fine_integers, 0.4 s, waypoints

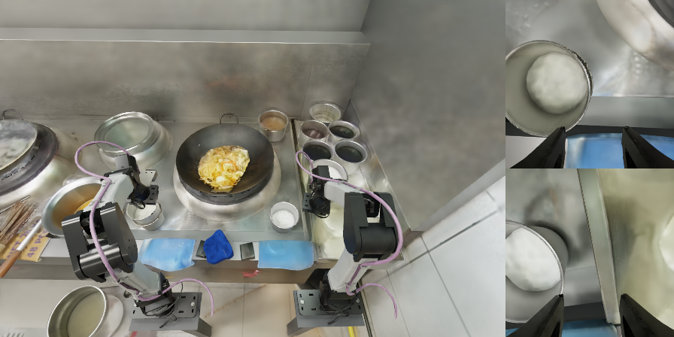R 328 -260 101, 22 2 -97, -22 -97 -7, 38. L 340 371 179, 33 5 -94, -1 -100 -6, 39. Camera -128 -9 917, 64 -2 -77, -2 -100 1
32836,-26017,10097,-30518,3587,-3414,3802,34043,37083,17950,-30371,371,-5221,3870

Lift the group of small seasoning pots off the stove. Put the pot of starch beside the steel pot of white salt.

32645,-22348,9512,-30330,4171,-4075,3816,35227,38746,14917,-30195,326,-5186,3784
